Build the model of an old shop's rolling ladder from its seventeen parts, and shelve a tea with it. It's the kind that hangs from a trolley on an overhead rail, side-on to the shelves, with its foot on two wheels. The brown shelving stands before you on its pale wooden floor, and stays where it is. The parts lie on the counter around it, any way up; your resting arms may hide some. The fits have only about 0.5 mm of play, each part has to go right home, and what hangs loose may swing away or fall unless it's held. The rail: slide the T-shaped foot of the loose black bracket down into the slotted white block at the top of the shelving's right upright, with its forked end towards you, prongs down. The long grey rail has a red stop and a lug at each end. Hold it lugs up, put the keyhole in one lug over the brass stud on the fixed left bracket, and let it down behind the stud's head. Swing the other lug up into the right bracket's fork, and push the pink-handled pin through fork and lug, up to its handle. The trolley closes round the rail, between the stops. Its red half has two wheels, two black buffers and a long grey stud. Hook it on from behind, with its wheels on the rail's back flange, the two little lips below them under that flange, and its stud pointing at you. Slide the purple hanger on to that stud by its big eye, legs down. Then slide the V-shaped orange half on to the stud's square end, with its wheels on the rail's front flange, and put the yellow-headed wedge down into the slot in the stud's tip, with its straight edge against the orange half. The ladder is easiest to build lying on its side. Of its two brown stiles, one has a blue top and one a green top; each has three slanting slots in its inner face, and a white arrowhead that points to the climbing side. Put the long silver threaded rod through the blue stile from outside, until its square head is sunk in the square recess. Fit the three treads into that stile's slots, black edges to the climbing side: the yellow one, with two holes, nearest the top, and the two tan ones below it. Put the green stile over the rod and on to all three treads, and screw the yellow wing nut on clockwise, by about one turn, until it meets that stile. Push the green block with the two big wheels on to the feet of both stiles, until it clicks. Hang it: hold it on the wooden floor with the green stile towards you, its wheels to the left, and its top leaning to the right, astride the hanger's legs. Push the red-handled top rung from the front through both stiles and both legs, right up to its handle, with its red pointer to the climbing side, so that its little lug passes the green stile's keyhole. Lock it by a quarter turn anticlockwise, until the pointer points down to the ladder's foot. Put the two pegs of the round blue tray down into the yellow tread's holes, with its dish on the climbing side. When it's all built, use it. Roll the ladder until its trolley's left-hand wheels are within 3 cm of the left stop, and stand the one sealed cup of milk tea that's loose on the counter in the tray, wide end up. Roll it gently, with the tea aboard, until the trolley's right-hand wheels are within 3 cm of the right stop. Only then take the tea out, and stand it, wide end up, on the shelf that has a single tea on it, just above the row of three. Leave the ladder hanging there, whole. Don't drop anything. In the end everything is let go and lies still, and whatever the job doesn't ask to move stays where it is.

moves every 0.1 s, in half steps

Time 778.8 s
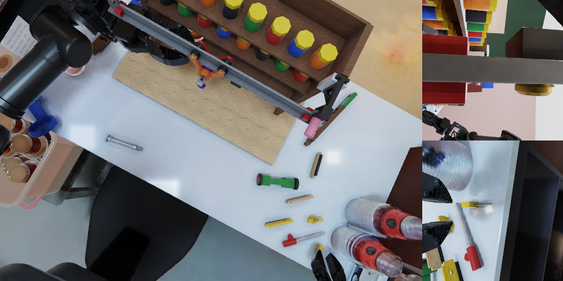C583 R598695184519583553405500533026e569561134 L501636307586475456455501411027e397644265

R513490472487494505500
R512502487492498503500
R511510500
R504516505
R504514505498500501500
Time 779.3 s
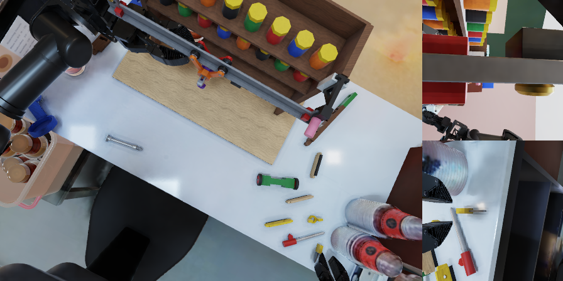C583 R600697183516586549405500531026e569561135 L501636307586475456455501411027e397644265

R503512503
R503510503
R503512503498500501500
R503510503
R503504503
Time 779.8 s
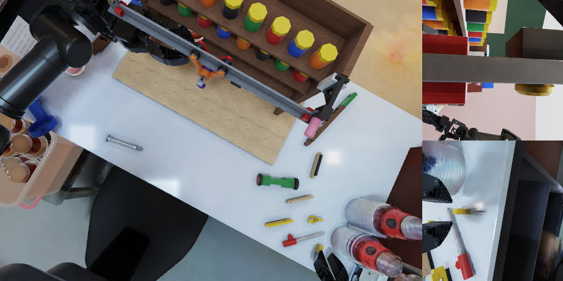C583 R600699184516586549405500531026e570563135 L501636307586475456455501411027e397644265

hold
hold
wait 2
R503518503498500501500
R506534511496500501500
R506540517
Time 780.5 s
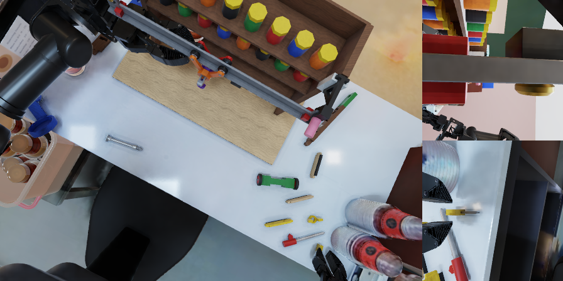C583 R601704185515587547405500531026e571567134 L501636307586475456455501411027e397644265

R507538521
R506530517
R505522515
R503512509500500500474
R501504504500500500474
